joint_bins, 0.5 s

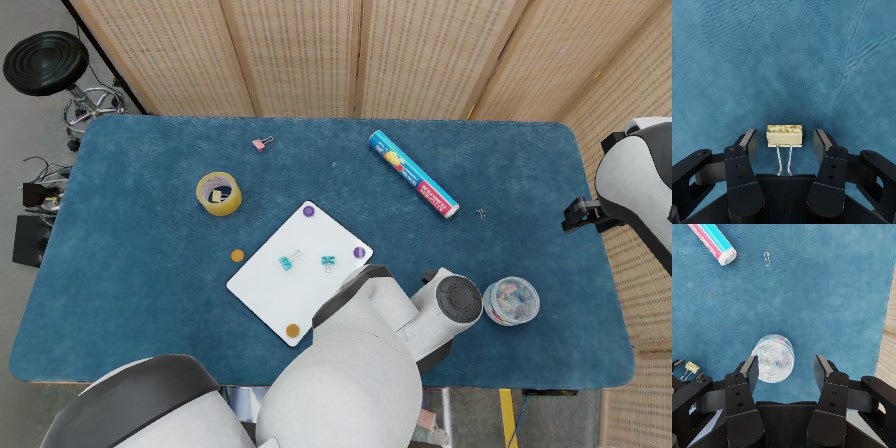R joints 11 -1 -28 -122 -1 120 -68, 513 -402 291, 0 0 -100, 13 -99 0, 50. L joints -50 28 1 -128 -1 156 -62, 354 -161 23, 0 0 -100, -53 -85 0, 50. Camera 245 5 861, 37 3 -93, 10 -99 1

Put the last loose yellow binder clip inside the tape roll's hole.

128 128 128 128 128 128 128 151 129 126 128 127 127 127 130 0
